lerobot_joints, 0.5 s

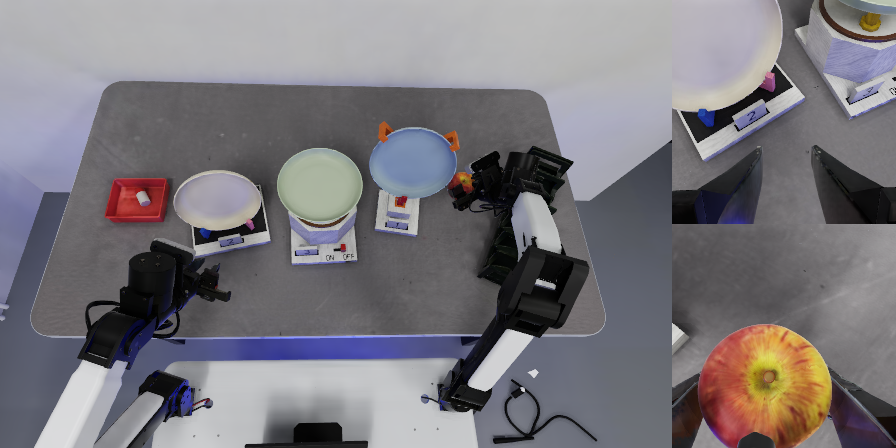R joints -16 114 86 -30 -27 -39, 493 -368 80, 56 30 -77, 49 -87 1, 67. L joints -18 46 50 -47 2 2, 241 213 209, 66 -25 -71, -35 -94 1, 30. Camera -1 -6 942, 41 -4 -91, -2 -100 3
{"right_j1.pos": -15.9, "right_j2.pos": 114.4, "right_j3.pos": 86.5, "right_j4.pos": -29.7, "right_j5.pos": -27.4, "right_j6.pos": -39.1, "right_grip.pos": 78, "left_j1.pos": -17.9, "left_j2.pos": 46.1, "left_j3.pos": 49.6, "left_j4.pos": -46.7, "left_j5.pos": 2.0, "left_j6.pos": 1.6, "left_grip.pos": 35}

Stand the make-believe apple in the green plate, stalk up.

{"right_j1.pos": -12.9, "right_j2.pos": 92.8, "right_j3.pos": 81.3, "right_j4.pos": -46.0, "right_j5.pos": -22.4, "right_j6.pos": -36.6, "right_grip.pos": 31, "left_j1.pos": -17.9, "left_j2.pos": 46.1, "left_j3.pos": 49.6, "left_j4.pos": -46.7, "left_j5.pos": 2.0, "left_j6.pos": 1.6, "left_grip.pos": 36}
